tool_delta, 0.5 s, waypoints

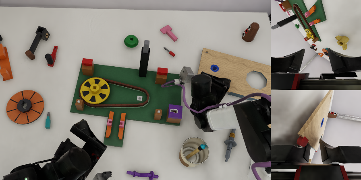R 341 840 444, 47 43 78, 23 -90 36, 34. L -127 756 227, 29 67 68, -47 72 -51, 91. Camera 863, 4 90 44, 100 -4 0

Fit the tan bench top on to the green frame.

R500500500499501500466 L500501500500500500500
